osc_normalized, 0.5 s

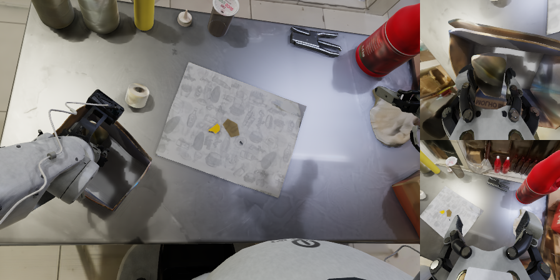R 456 -346 279, 79 22 -58, 25 -97 -3, 120. L 352 328 91, 41 -4 -91, -53 -82 -20, 59. Camera 150 207 867, 26 -19 -94, -3 -98 19

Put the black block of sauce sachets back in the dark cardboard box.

[0.000, 0.000, 0.000, 0.000, 0.000, 0.000, -1.00, 0.024, 0.030, -0.171, -0.003, -0.006, -0.003, 0.13]
